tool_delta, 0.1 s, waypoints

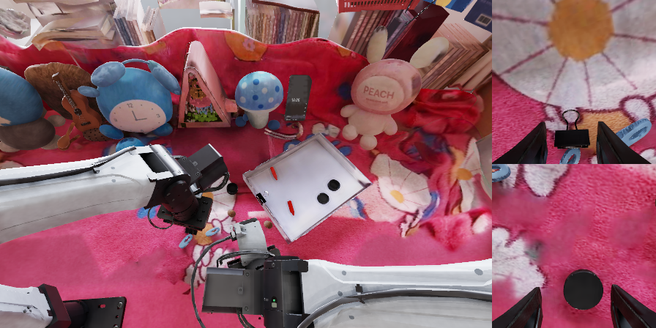R 30 526 48, -12 94 32, 94 0 33, 55. L -111 522 145, 1 100 0, 98 -1 -22, 41. Camera 547, 3 86 50, 100 -4 0

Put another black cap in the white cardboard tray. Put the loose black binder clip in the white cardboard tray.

R497503504498499500501 L499500510502497500501
